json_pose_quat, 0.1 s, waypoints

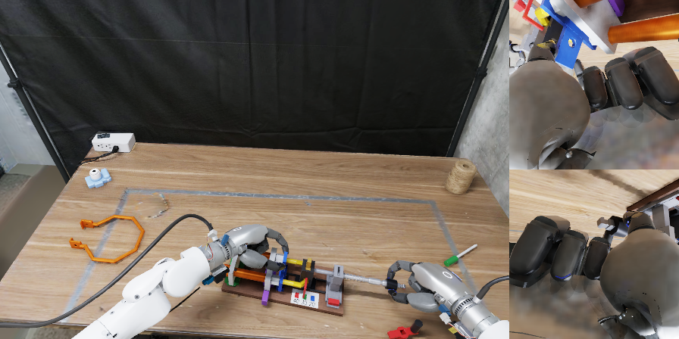R 388 -271 84, 30 34 -89, -95 18 -26, 22, tips -70 -147 229, -68 -177 230, -31 -138 134, -12 -143 127, 7 -146 125. L 432 -11 106, -12 -69 -71, 98 -18 0, 28, tips -52 153 219, -53 192 221, -18 147 127, 0 152 117, 17 159 112. Camera -65 50 836, 75 2 -66, 4 -100 1
{"right": {"position": [0.388, -0.271, 0.084], "rotation": [0.233, -0.641, 0.731, 0.029], "gripper": 0.022, "thumb": [-0.070, -0.147, 0.229], "index": [-0.068, -0.177, 0.230], "middle": [-0.031, -0.138, 0.134], "ring": [-0.012, -0.143, 0.127], "little": [0.007, -0.146, 0.125]}, "left": {"position": [0.432, -0.011, 0.106], "rotation": [0.243, 0.710, 0.594, -0.290], "gripper": 0.028, "thumb": [-0.052, 0.153, 0.219], "index": [-0.053, 0.192, 0.221], "middle": [-0.018, 0.147, 0.127], "ring": [0.000, 0.152, 0.117], "little": [0.017, 0.159, 0.112]}}

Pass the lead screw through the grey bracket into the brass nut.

{"right": {"position": [0.389, -0.263, 0.084], "rotation": [0.231, -0.638, 0.734, 0.031], "gripper": 0.000, "index": [-0.068, -0.178, 0.230]}, "left": {"rotation": [0.243, 0.710, 0.593, -0.291], "gripper": 0.016, "thumb": [-0.052, 0.152, 0.220], "ring": [0.000, 0.153, 0.117]}}
